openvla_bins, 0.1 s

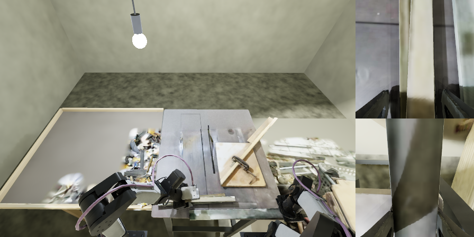R 494 437 757, 18 67 72, 2 73 -69, 40. L 59 394 796, 65 50 58, 4 73 -68, 51. Camera 869, -1 -68 -73

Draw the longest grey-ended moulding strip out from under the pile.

128 127 129 128 129 129 0 126 123 121 128 128 129 148
